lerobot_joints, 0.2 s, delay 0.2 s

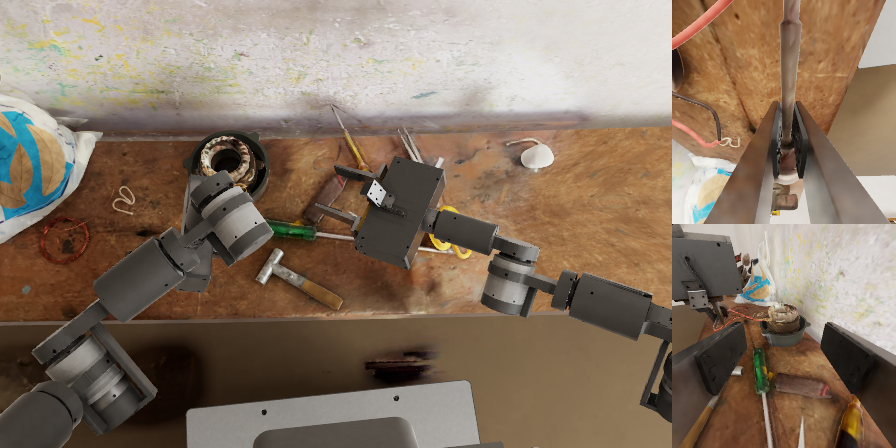R joints 135 -69 9 78 22 2 -151, 496 -37 150, 48 84 -25, 86 -50 -1, 64. L joints -129 -106 147 -65 -15 113 41, 432 208 75, 2 28 -96, -99 12 2, 7. Camera 76 0 1195, 33 -3 -94, -10 -100 0
{"right_j1.pos": 134.9, "right_j2.pos": -68.8, "right_j3.pos": 9.2, "right_j4.pos": 77.8, "right_j5.pos": 21.5, "right_j6.pos": 2.1, "right_j7.pos": -150.6, "right_grip.pos": 74, "left_j1.pos": -129.1, "left_j2.pos": -106.3, "left_j3.pos": 147.4, "left_j4.pos": -65.5, "left_j5.pos": -14.7, "left_j6.pos": 113.0, "left_j7.pos": 40.6, "left_grip.pos": 9}

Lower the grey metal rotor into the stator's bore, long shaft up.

{"right_j1.pos": 134.9, "right_j2.pos": -68.8, "right_j3.pos": 9.2, "right_j4.pos": 77.8, "right_j5.pos": 21.5, "right_j6.pos": 2.1, "right_j7.pos": -150.6, "right_grip.pos": 74, "left_j1.pos": -124.5, "left_j2.pos": -104.4, "left_j3.pos": 131.3, "left_j4.pos": -76.5, "left_j5.pos": -23.7, "left_j6.pos": 103.5, "left_j7.pos": 42.0, "left_grip.pos": 0}
